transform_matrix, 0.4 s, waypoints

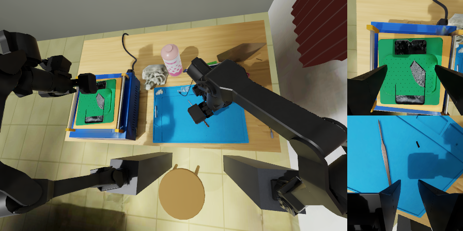R 288 -79 66, -1 -2 -100, 53 -85 1, 30. L 335 394 188, 25 6 -97, 7 -100 -5, 85. Camera 145 -25 601, 21 18 -96, 4 -98 -18
right matrix: 0.846 0.533 -0.012 0.288 0.533 -0.846 -0.024 -0.079 -0.023 0.014 -1.000 0.066; gripper: 0.030
left matrix: 0.967 0.067 0.246 0.335 0.054 -0.997 0.061 0.394 0.249 -0.045 -0.967 0.188; gripper: 0.085

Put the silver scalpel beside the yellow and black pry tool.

right matrix: 0.807 0.591 -0.011 0.293 0.590 -0.807 -0.025 -0.017 -0.024 0.014 -1.000 0.036
left matrix: 0.967 0.068 0.246 0.335 0.054 -0.997 0.061 0.394 0.249 -0.045 -0.967 0.188
